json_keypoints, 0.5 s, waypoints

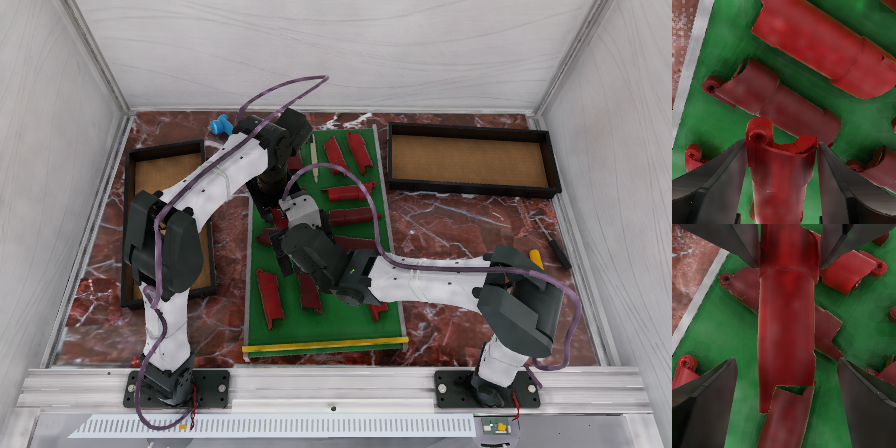R 260 73 128, 77 42 -48, 48 -88 0, 63. L 338 114 123, 19 10 -98, 47 -88 0, 41. Camera -182 6 952, 51 -1 -86, 0 -100 1
{"right": {"points": [168.0, 23.1, 185.9, 240.4, 109.8, 127.8, 280.4, 36.6, 128.2]}, "left": {"points": [315.2, 101.9, 239.8, 352.3, 87.0, 122.6, 323.7, 140.6, 122.5]}}

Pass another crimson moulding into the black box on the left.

{"right": {"points": [120.6, 2.5, 194.9, 194.3, 88.1, 136.7, 233.3, 13.9, 137.3]}, "left": {"points": [329.2, 109.7, 243.9, 359.9, 106.1, 126.6, 343.3, 138.3, 126.9]}}
